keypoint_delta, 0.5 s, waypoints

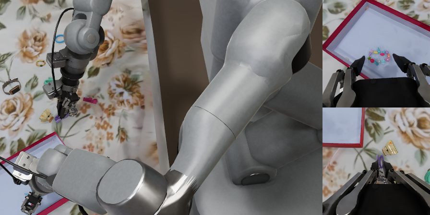R -314 1131 766, -32 92 -23, -59 0 81, 15. L -351 1119 489, -41 90 15, 33 0 94, 78. Camera 1146, 0 82 58, 100 0 0

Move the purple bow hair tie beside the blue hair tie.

R501462501496499505504500493 L501456500501499505498499496
